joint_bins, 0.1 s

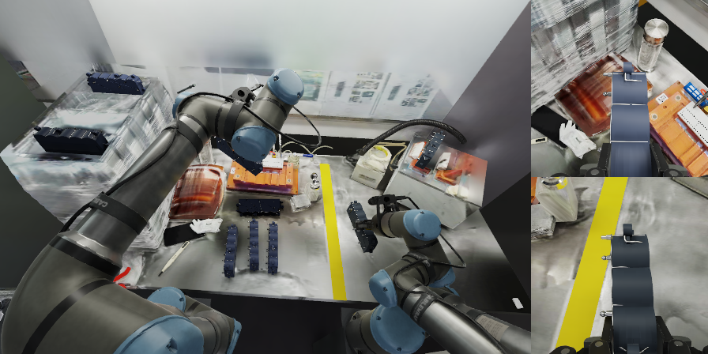R joints -60 -51 -156 -35 82 16, 342 -312 141, 49 9 -86, 19 -98 0, 35. L joints -109 -80 -95 -84 120 -68, 434 153 418, 34 42 -84, 78 -63 0, 34. Camera -125 52 947, 63 1 -77, 6 -100 3

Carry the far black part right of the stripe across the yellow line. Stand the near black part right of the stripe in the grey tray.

154 137 128 110 116 156 0 136 120 146 114 129 119 0
